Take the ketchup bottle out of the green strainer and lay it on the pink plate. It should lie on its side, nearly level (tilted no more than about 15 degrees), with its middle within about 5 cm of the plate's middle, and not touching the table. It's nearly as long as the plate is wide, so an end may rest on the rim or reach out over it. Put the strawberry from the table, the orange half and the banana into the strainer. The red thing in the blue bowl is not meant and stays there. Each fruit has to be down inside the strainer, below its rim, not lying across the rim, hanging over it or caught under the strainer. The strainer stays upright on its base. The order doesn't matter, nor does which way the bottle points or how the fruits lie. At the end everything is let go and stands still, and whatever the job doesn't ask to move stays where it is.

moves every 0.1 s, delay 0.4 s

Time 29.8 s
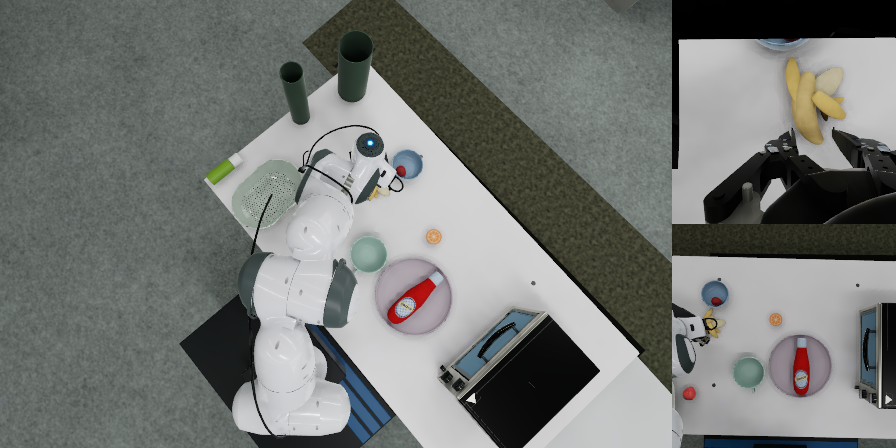C583 R523824320500600499519499402051e485672238

R499499499500499500477
R500499498500500500479
R500499497500500500479
R500499498500500500479
R500499498
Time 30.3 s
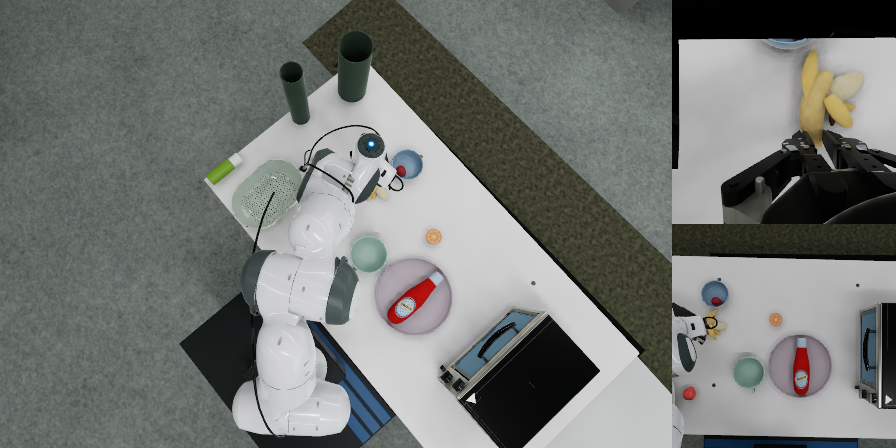C583 R523825322500600500520500402022e485673238

R500499498
R500499497
R500499497
R500492498
R500485498
R500474498
R500464497
R500462494
R499463491
R498474489497500500490
R498484488496499499490
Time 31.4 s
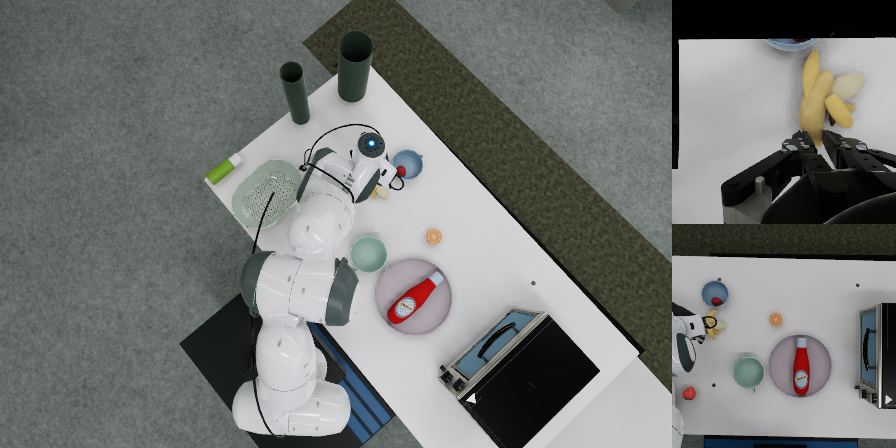C583 R523821324500600502520502402021e485672237

R499492487496499499490
R500495488496499498490
R501495489496499498490
R501495490496499498490
R501494492497500498490
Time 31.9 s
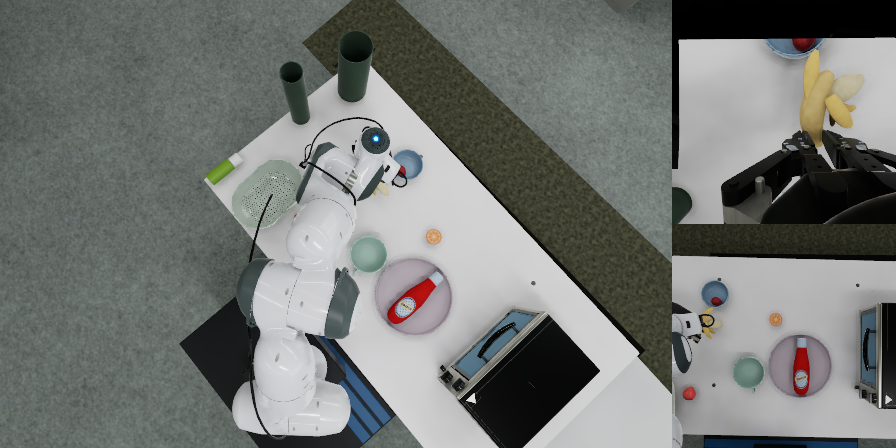C583 R523813324498600503519503402021e485667234

R501495495
R500497497
R500499498
hold
hold
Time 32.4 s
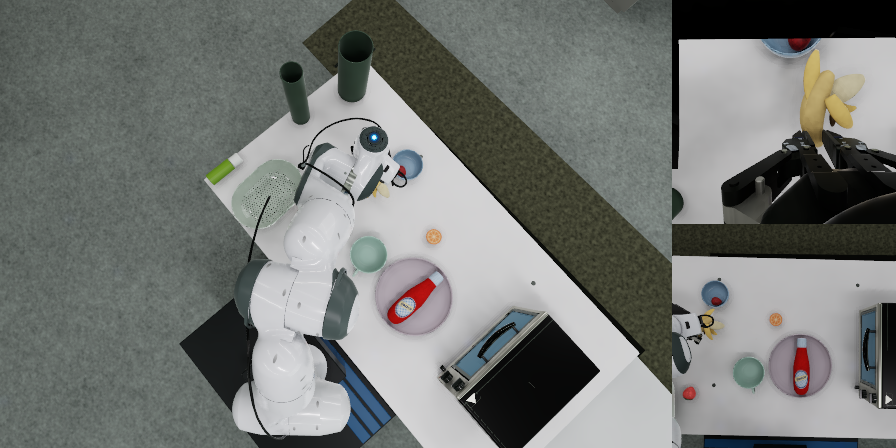C583 R523812322500600500521500402021e485667234

hold
hold
hold
hold
hold
